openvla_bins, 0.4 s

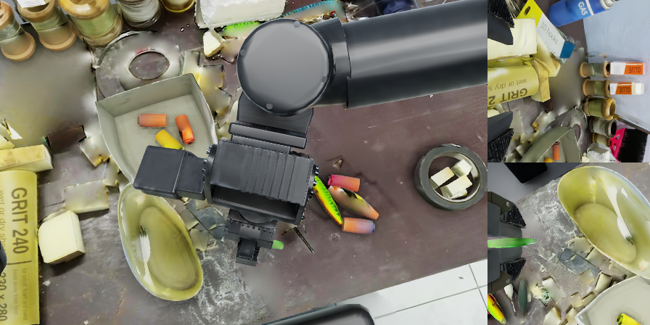R 11 105 658, -3 39 92, 23 -89 39, 12. L -376 85 627, 0 -61 79, 100 0 0, 82. Camera 767, 0 -31 -95

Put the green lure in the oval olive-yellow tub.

105 130 120 118 101 80 0 128 128 128 128 128 128 255
